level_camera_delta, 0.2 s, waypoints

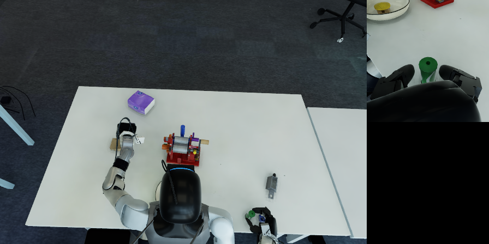R 319 1010 209, -63 50 59, 68 0 73, 40, tips -15 60 130, -16 108 128, -50 43 60. L -240 972 553, -19 98 2, 9 0 100, 85, tips 16 33 125, 15 130 133, 45 40 55. Camera 1053, 2 83 56, 100 -3 0

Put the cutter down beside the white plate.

R500500500500500500460t501509498i502493499m500500500 L500500500500500500506t500500500i500499500
